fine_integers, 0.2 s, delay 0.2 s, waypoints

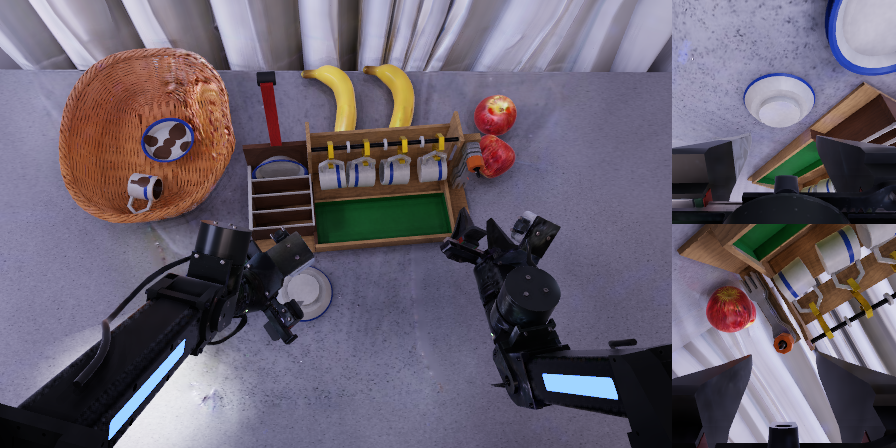R 436 -228 132, 96 -2 -29, 18 83 52, 53. L 372 69 80, 28 -44 -85, 86 51 2, 64. Camera 156 18 804, 40 -5 -92, -9 -100 1
43633,-22758,13159,5584,17976,3821,5311,37221,6852,8011,13012,22841,-3470,6429

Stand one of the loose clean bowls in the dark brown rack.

37314,-26233,18159,12956,16769,7203,5281,37170,6254,6411,13225,23066,-3577,6450
